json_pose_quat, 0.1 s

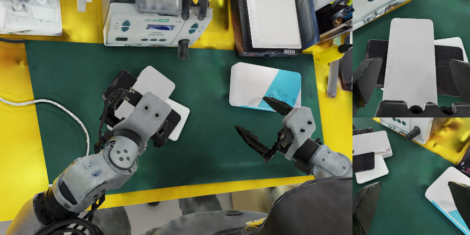R 214 -137 113, 62 57 -54, 66 -75 -3, 82. L 224 73 67, 61 -42 -66, -56 -83 1, 82. Camera 135 208 684, 11 -30 -95, 0 -95 30
{"right": {"position": [0.214, -0.137, 0.113], "rotation": [0.181, -0.823, -0.305, -0.444], "gripper": 0.082}, "left": {"position": [0.224, 0.073, 0.067], "rotation": [0.124, 0.872, -0.267, 0.390], "gripper": 0.082}}

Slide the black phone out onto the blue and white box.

{"right": {"position": [0.203, -0.081, 0.092], "rotation": [0.202, -0.800, -0.345, -0.448]}}
